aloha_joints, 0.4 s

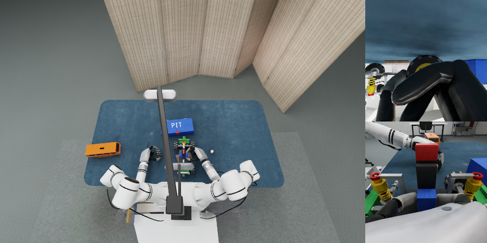R joints 23 -109 -3 -89 -71 71 1, 282 -38 82, 4 94 -32, 100 -4 0, 29, tips -1 93 126, -16 119 151, -14 79 81, -30 80 71, -46 83 61. L joints -27 -109 15 -79 52 88 -10, 316 180 35, 33 -85 -42, 93 36 0, 66, tips 3 78 137, 18 139 150, 18 80 81, 34 81 71, 54 79 71. Camera -100 -13 1288, 48 0 -88, -2 -100 -1
[-0.467, -1.907, 0.266, -1.383, 0.911, 1.535, -0.180, 0.70, 0.003, 0.078, 0.137, 0.018, 0.139, 0.150, 0.018, 0.080, 0.081, 0.034, 0.081, 0.071, 0.054, 0.079, 0.071, 0.410, -1.900, -0.045, -1.546, -1.246, 1.235, 0.011, 0.30, -0.001, 0.093, 0.126, -0.016, 0.119, 0.151, -0.014, 0.079, 0.081, -0.030, 0.080, 0.071, -0.046, 0.083, 0.061]

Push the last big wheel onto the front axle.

[-0.478, -1.846, 0.336, -1.531, 0.987, 1.592, -0.120, 0.21, 0.003, 0.078, 0.137, 0.018, 0.139, 0.150, 0.018, 0.080, 0.081, 0.033, 0.081, 0.071, 0.054, 0.079, 0.071, 0.410, -1.900, -0.045, -1.546, -1.246, 1.235, 0.011, 0.00, -0.001, 0.093, 0.126, -0.016, 0.119, 0.151, -0.014, 0.079, 0.081, -0.030, 0.080, 0.071, -0.046, 0.083, 0.061]
